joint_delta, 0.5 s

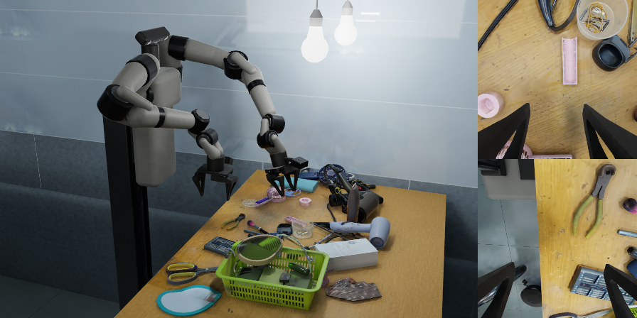R joints -53 73 -75 -142 -7 59 -58, 295 -180 116, -2 -1 -100, 100 0 -2, 89. L joints -83 2 -104 -59 124 30 19, 497 -27 98, 32 -14 -94, -46 -89 -3, 54. Camera 910 -1656 823, -32 88 -34, 94 34 0

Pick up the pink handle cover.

L562444505586490487498495
